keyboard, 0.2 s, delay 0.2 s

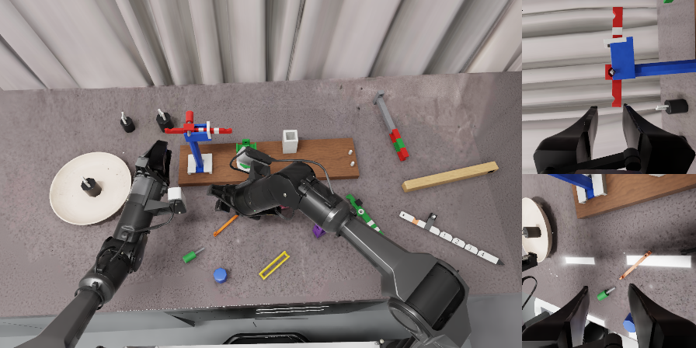R -69 732 292, -54 83 14, 83 55 -6, 42. L -209 658 388, 21 -2 98, -9 100 4, 27. Camera 852, 0 89 45, 100 0 0

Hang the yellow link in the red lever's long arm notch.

R> d9 f9 s19 k4 e6 l3 x1 L> s1
